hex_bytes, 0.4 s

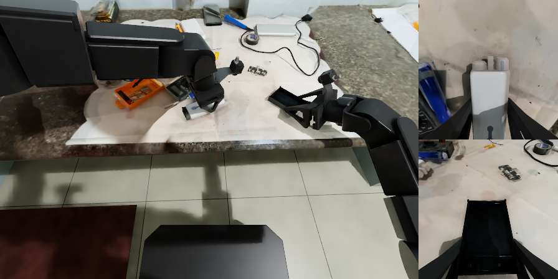R 253 421 361, -60 50 62, 71 0 70, 58. L 0 410 355, 15 99 9, 41 2 -91, 41. Base. Camera 438, 0 87 50, 100 0 0

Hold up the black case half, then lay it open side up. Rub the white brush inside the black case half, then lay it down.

7E27F87FE80480680C8A482B84A83A7DB7FF80EB8F800800800
